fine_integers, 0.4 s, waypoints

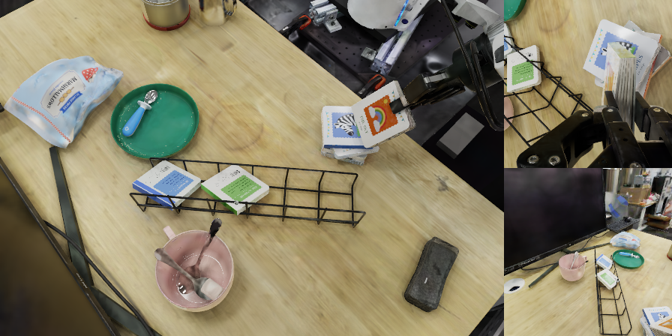R 291 258 158, 42 -40 -81, -81 23 -54, 20. Camera 774 402 757, -30 -34 -89, -75 66 0
29083,25799,15808,-16434,23639,-9053,1959

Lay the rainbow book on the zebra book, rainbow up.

30466,23183,14277,-14399,22452,-10409,2
